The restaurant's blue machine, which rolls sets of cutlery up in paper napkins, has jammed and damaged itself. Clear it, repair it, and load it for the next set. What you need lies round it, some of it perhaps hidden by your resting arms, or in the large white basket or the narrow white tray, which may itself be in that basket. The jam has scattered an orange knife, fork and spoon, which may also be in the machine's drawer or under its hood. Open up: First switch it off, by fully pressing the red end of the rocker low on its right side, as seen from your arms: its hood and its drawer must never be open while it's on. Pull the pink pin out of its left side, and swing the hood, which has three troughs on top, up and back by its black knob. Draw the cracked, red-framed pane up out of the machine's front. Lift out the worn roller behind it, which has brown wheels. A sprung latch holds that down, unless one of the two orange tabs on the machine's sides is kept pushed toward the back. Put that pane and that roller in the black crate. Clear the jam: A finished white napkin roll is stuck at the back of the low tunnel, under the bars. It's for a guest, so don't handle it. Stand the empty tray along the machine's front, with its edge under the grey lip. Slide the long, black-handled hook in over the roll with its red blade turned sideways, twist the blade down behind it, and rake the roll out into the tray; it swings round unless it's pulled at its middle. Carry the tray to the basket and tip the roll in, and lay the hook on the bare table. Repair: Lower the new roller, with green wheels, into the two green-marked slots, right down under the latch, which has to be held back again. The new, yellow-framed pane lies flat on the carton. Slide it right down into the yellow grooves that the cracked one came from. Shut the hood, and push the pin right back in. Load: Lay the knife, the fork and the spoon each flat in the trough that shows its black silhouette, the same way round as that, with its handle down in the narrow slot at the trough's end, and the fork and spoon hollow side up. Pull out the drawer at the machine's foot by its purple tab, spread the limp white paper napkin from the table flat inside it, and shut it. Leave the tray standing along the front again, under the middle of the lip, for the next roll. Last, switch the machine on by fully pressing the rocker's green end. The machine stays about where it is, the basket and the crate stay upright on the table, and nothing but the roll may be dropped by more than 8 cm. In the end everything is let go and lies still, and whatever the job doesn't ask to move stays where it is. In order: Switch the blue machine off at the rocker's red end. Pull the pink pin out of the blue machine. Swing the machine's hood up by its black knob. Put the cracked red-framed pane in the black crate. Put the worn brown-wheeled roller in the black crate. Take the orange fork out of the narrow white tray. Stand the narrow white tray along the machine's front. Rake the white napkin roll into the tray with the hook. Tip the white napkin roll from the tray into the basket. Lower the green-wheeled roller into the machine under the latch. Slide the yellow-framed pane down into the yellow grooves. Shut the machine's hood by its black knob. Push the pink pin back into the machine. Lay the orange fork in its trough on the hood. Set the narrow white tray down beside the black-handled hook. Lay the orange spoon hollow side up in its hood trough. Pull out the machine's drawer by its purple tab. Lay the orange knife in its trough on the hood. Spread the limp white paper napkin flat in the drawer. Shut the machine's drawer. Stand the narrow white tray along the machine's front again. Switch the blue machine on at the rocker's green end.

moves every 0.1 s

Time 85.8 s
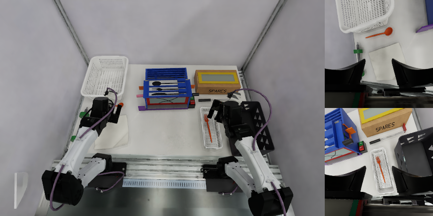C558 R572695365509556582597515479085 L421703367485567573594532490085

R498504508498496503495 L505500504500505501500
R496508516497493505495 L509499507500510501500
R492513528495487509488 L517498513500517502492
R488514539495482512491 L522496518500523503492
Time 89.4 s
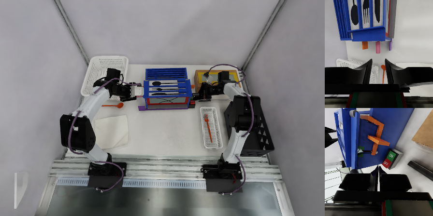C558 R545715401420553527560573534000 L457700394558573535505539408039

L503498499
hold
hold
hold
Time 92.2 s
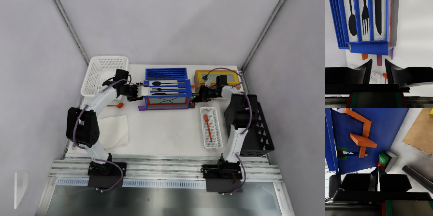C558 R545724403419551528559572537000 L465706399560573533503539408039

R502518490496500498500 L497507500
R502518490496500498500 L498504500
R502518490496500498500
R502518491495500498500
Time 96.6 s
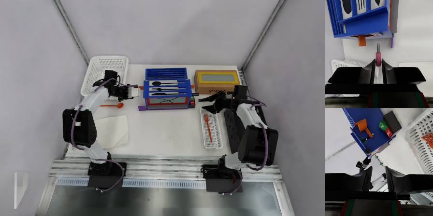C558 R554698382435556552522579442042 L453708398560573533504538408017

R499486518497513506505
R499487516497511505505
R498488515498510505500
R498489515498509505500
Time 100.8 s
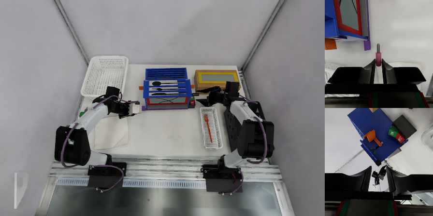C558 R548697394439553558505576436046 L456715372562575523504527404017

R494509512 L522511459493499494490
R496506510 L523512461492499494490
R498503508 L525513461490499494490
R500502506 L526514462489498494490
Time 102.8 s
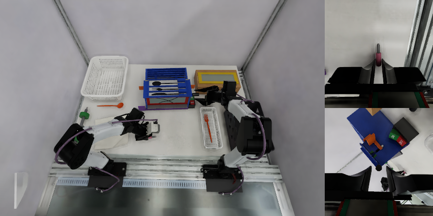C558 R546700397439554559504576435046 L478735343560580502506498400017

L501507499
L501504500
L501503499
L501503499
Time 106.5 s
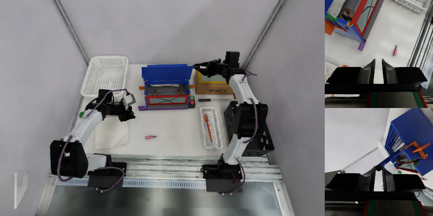C558 R545672426438544565503584446018 L459705366576557531543492410019

R498503524503500499490 L489479551509486487500
R498503521 L491481549509486488500
R498504520503500499490 L494485552509485487492
R498504518 L498487553509484487492
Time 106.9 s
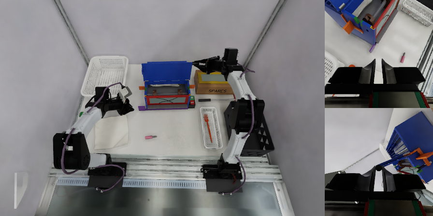C558 R544672432438543566503585448018 L457706378574551544555489417014

R498504515 L499489549508486488494
R498503510 L503490552509485488500
R499502505 L506488553510484489500
R499501503 L509488552511484489500
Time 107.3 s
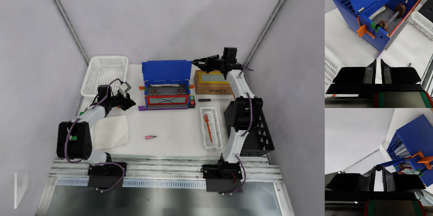C558 R544673435438542566503585448018 L457709389572545553564484425010

R499501502 L508485542510487491500
R499501502 L508482537511489492490
R499501502 L506480534511491493490
R499501502 L507481531511492493500
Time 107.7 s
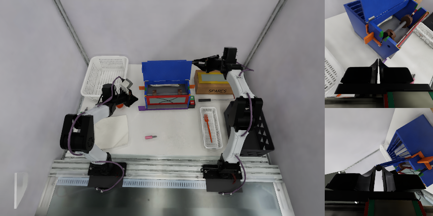C558 R544673435438542566503585448018 L461711398569538562571481432000

R499501502 L506484527509493494500
R499501502 L505482525509494495500
R498501501 L504481523509494496500
L504481522509495496500
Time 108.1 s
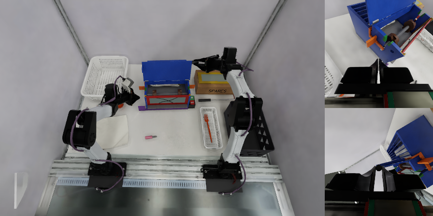C558 R544673435438542567503586449018 L462712401567536565574479436000

L504481522510495496500
L504480522510496496500
L502479520510496497500
L501478517509497498500
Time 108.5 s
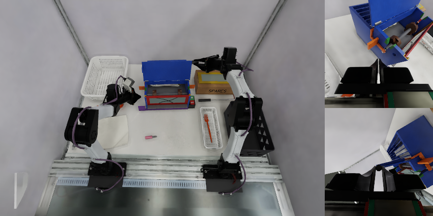C558 R544673435438542567503586449018 L464713404566534567575478438000

L500477515509498498500
L500477514509498498500
L500477514509499498500
L500478513509499498500
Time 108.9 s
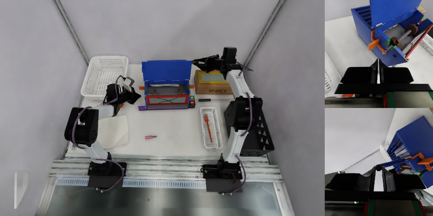C558 R544673436439542567503586449018 L464712405565533569576478438000

L500480512508499499500
L500482510506499499500
L500487508505500500500
L500492504
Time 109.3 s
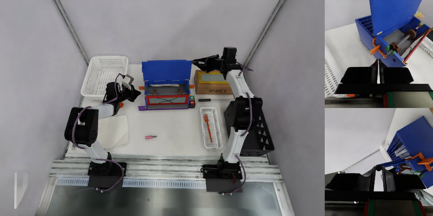C558 R544673436439542567503586449018 L464709407565528571576481438000

L500497501
hold
hold
R500500499501500500530
R500500499501500500530
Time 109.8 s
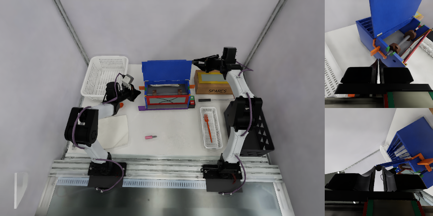C558 R543673436439542567504587450032 L464708408565528571576482438000

R500500499500500501527
R506501500498502502500
R511501501497503503500
R509501500497503503500
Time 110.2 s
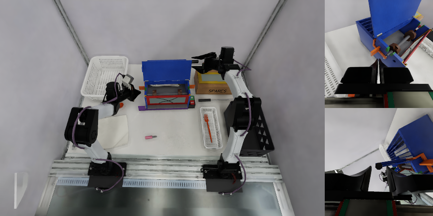C558 R541673435438541567506587452047 L464708408565527571576482438000

R509501500497503503500
R507501500497502502500
R504499499
R509491488500499501500
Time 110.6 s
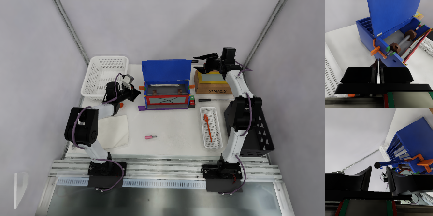C558 R544674436439542567504586450047 L464708408565528571576482437000

R516486477502498500500
R522481468503497499500
R516476468510491495500
R505475472516485492500
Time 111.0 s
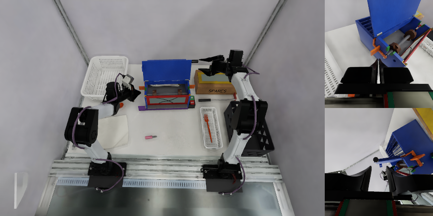C558 R551671430439541568504587451047 L464708408565528571576482438000

R492484477519480489500
R487495480519479488500
R487499483520479487500
R487500484521478487500
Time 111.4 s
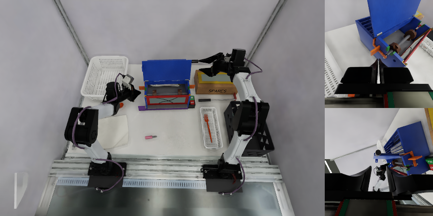C558 R550669427433537565517592465047 L464708408565528571576482438000

R487500485522478486500
R486500487523478486500
R486501488523478486500
R486501489523478487500
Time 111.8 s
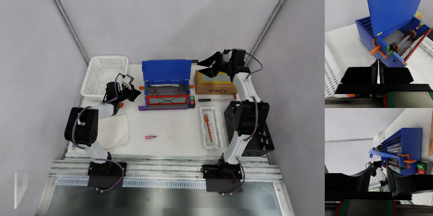C558 R548670423427534559534593490047 L464708408565528571576482438000

R487501490522478487495
R486501491522477487495
R485502490521477487500
R483504489521477487500
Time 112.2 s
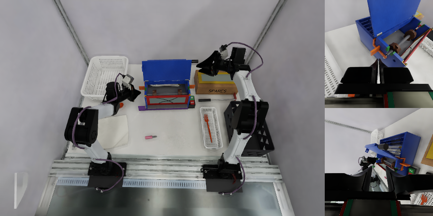C558 R547670422422532554544589511043 L464708408565528571576482437000

R482505487520477487500
R482505487520476487500
R483505487520476488500
R484506487520477488500
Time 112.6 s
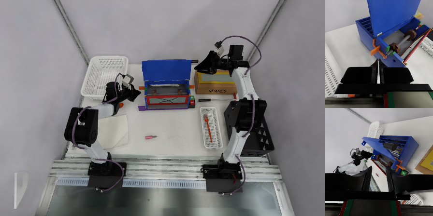C558 R544670420417533545551577539043 L464708408565528571576482437000

R484507485519477488500
R483507485519477488500
R482506485520476488500
R482508484519476489500
